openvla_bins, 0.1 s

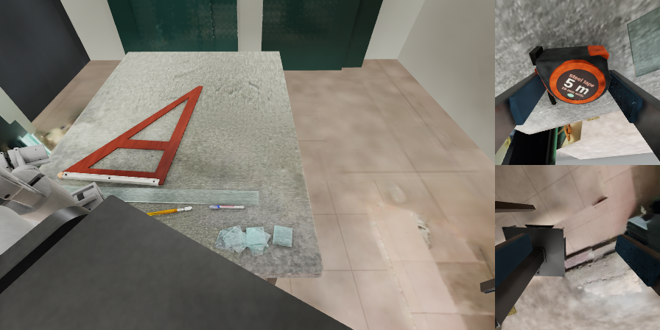R 562 282 493, -1 63 78, 89 36 -28, 94. L -714 249 827, -14 81 57, 87 38 -32, 64. Base. Head 28 48. Camera 814, 0 -66 -75

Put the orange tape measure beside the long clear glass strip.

128 128 128 128 128 128 255 128 128 128 128 128 128 222 128 128 128 128 128
